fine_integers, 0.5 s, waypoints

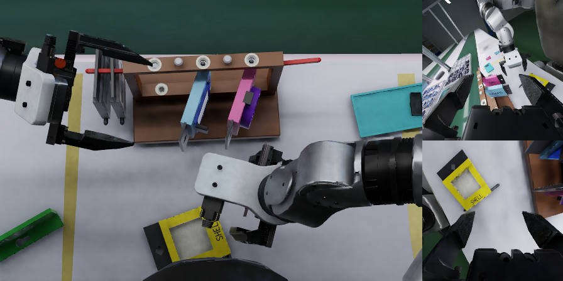R 189 -31 57, 10 30 -95, 96 -27 2, 81. L 265 92 222, -15 -95 -26, -88 25 -41, 82. Camera 87 5 847, 22 1 -98, 0 -100 -1
18898,-3130,5716,-23379,-17755,-3939,8143,26527,9221,22155,9580,-17992,12474,8162

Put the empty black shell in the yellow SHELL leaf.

23696,-12588,5599,-27852,-10429,-5538,8216,26518,9199,22175,9569,-17997,12480,8219
